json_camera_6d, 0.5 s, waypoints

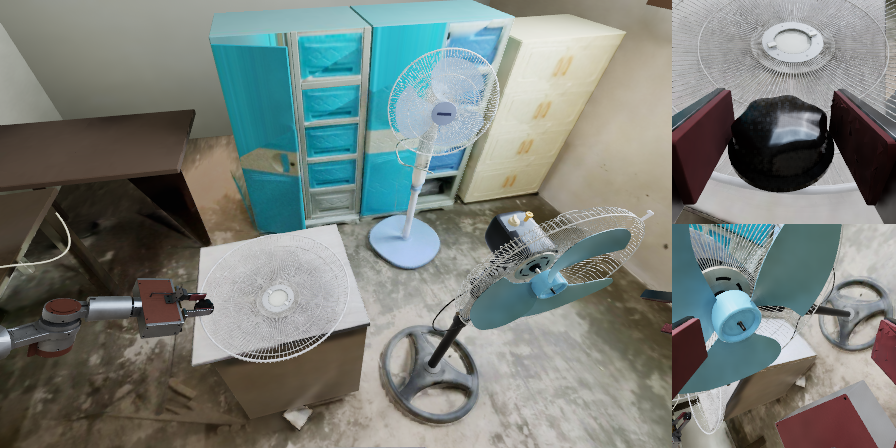R 645 176 635, -30 2 95, 60 78 17, 84. L -363 220 876, 69 14 71, 52 60 -61, 47. Base. Camera 886, 0 -71 -70
{"right": {"position": [0.645, 0.176, 0.635], "rotation": [0.746, -0.620, 0.245, 0.597, 0.785, 0.167], "gripper": 0.084}, "left": {"position": [-0.363, 0.220, 0.876], "rotation": [0.510, -0.790, -0.340, 0.516, 0.597, -0.614], "gripper": 0.047}, "base": [0.000, 0.000, 0.000]}

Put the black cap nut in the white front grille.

{"right": {"position": [0.646, 0.176, 0.634], "rotation": [0.746, -0.619, 0.245, 0.596, 0.785, 0.167], "gripper": 0.084}, "left": {"position": [-0.314, 0.222, 0.918], "rotation": [0.543, -0.782, -0.306, 0.515, 0.598, -0.615], "gripper": 0.006}, "base": [0.000, 0.000, -0.001]}
